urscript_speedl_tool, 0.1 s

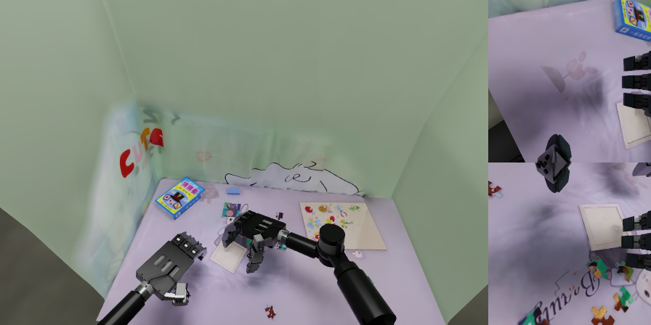R 12 830 345, -5 89 -45, 28 -42 -86, 114, tips -111 -40 144, -161 -174 131, -136 -195 131, -110 -214 119. L -188 805 255, -19 97 -12, -13 9 99, 114, tips -112 41 144, -161 174 130, -135 196 130, -109 215 121. Base. Camera 885, 0 71 71, 100 -1 0

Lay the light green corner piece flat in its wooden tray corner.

speedl(in_tool([0.009, 0.015, 0.007, 0.00, -0.01, 0.02]), a=5) # right
rq_move(0) # right
set_thumb([0.000, 0.000, 0.000]) # right
set_index([0.000, 0.000, 0.000]) # right
set_middle([0.000, 0.000, 0.000]) # right
set_ring([0.000, 0.000, 0.000]) # right
speedl(in_tool([0.000, 0.000, 0.000, 0.00, 0.00, 0.00]), a=5) # left
rq_move(0) # left
set_thumb([0.000, 0.000, 0.000]) # left
set_index([0.000, 0.000, 0.000]) # left
set_middle([0.000, 0.000, 0.000]) # left
set_ring([0.000, 0.000, 0.000]) # left
set_base([0.000, 0.000, 0.00])
